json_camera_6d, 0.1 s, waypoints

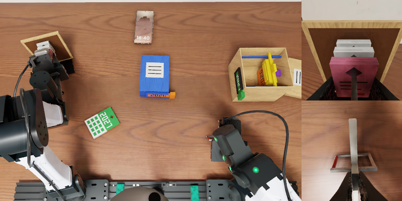R 230 135 827, 0 -14 99, 100 2 0, 8. L -350 -142 857, -29 -81 51, 95 -28 10, 39. Camera 883, 0 -34 -94
{"right": {"position": [0.230, 0.135, 0.827], "rotation": [0.016, -0.990, -0.141, 1.000, 0.016, 0.000], "gripper": 0.008}, "left": {"position": [-0.350, -0.142, 0.857], "rotation": [-0.060, -0.515, -0.855, 0.954, -0.281, 0.103], "gripper": 0.039}}

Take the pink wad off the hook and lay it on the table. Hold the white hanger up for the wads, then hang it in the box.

{"right": {"position": [0.230, 0.136, 0.827], "rotation": [0.021, -0.990, -0.139, 1.000, 0.021, 0.000], "gripper": 0.000}, "left": {"position": [-0.346, -0.139, 0.853], "rotation": [-0.058, -0.516, -0.855, 0.955, -0.277, 0.102], "gripper": 0.000}}
